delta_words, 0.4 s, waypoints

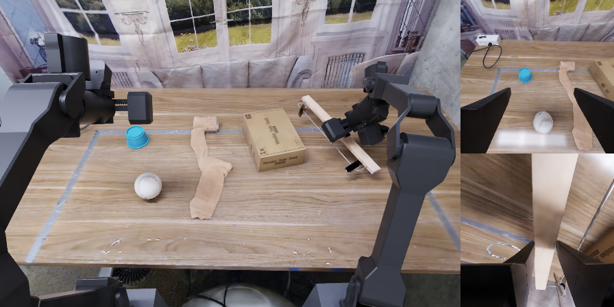R 336 585 633, -11 91 39, -91 7 -41, 23. L -252 374 483, -1 63 77, 100 1 1, 86. Camera 658, -1 73 68, 100 2 0

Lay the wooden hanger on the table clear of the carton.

R right 6 down 40 away 2 tipnear 4 cw 4 tipright 2 close 23 L right 0
